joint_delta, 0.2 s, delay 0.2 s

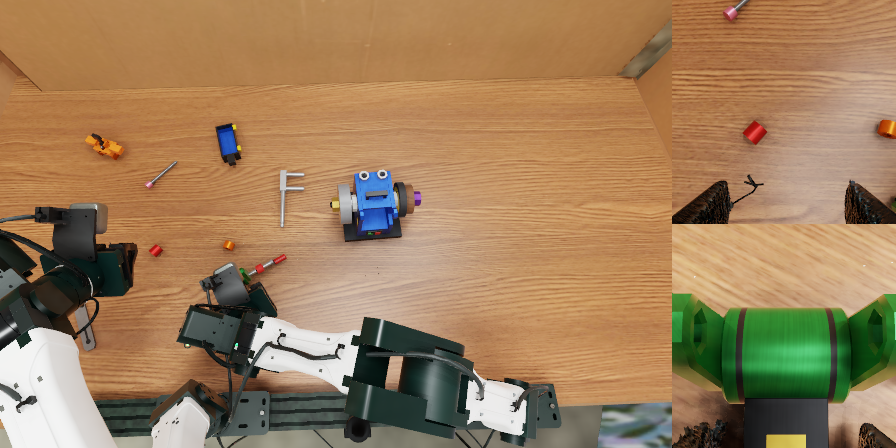R joints 75 131 89 -23 28 39, 211 215 19, 56 22 -80, 47 -88 8, 49. L joints 40 63 55 -50 25 33, 250 374 211, 64 0 -77, 0 -100 1, 42. Camera 62 39 785, 37 -2 -93, -3 -100 1

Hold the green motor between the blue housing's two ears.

R491502501508484497500 L500500500500500500501
